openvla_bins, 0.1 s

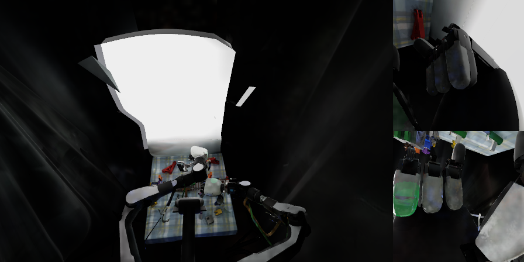R 70 384 1114, -37 91 21, 90 40 -15, 69, tips 51 124 67, 59 31 75, 27 85 -6, 44 78 -15, 57 75 -29. L 15 196 1124, 37 56 74, -2 -80 61, 22, tips 38 -96 71, 42 -51 77, 19 -77 4, 34 -75 -9, 48 -74 -22. Camera 1183, -3 -64 -77

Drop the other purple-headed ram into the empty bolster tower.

125 135 129 123 122 116 176 128 128 128 128 128 128 128 128 128 128 128 128 128 128 128 128 128 128 128 128 128 76 128 128 128 128 128 128 128 128 128 128 128 128 128 128 128
